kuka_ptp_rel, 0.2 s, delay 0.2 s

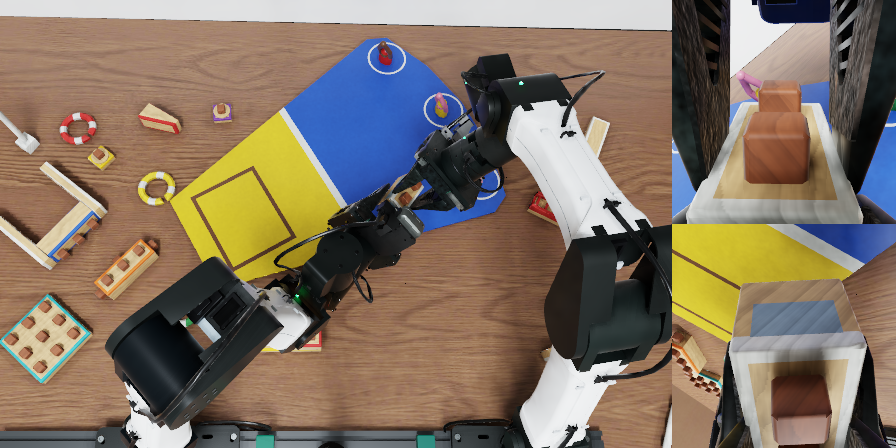R joints 10 114 94 -74 -41 42, 344 -83 146, -14 63 -77, -59 -67 -44, 31. L joints -47 110 36 63 -10 25, 347 -68 115, 79 -58 -19, -59 -67 -44, 47. Camera 15 40 893, 36 -3 -93, 0 -100 3

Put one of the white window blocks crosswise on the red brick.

R: PTP_REL {A1 0.78, A2 -0.35, A3 -0.08, A4 0.25, A5 1.40, A6 -1.63}
R: GRIP(0.0)
L: PTP_REL {A1 -0.31, A2 -4.01, A3 -4.14, A4 0.18, A5 -0.51, A6 -0.15}
L: GRIP(47.8)
